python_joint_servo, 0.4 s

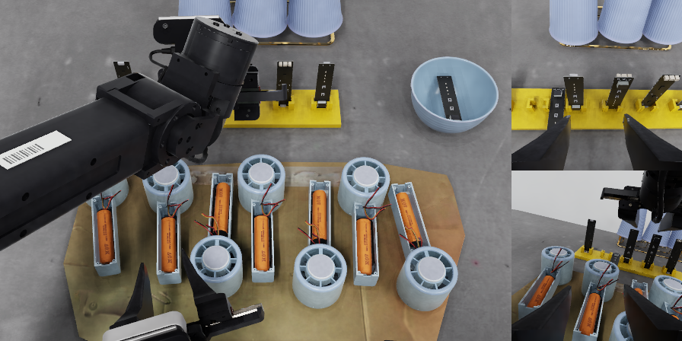R joints 75 123 53 69 60 -9, 271 96 109, 97 24 -4, 25 -95 16, 40. L joints -33 117 91 -16 -23 -24, 503 52 128, 78 -5 -63, -1 -100 6, 38. Camera 2 -1 700, 55 1 -83, 1 -100 0
right.servo_j([1.306, 2.144, 0.917, 1.209, 1.055, -0.155])
right.gripper.move(0.040)
left.servo_j([-0.571, 2.040, 1.596, -0.274, -0.395, -0.418])
left.gripper.move(0.038)

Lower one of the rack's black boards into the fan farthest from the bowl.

right.servo_j([1.321, 2.234, 1.021, 1.239, 1.068, -0.152])
right.gripper.move(0.039)
left.servo_j([-0.615, 2.157, 1.651, -0.154, -0.489, -0.383])
left.gripper.move(0.039)
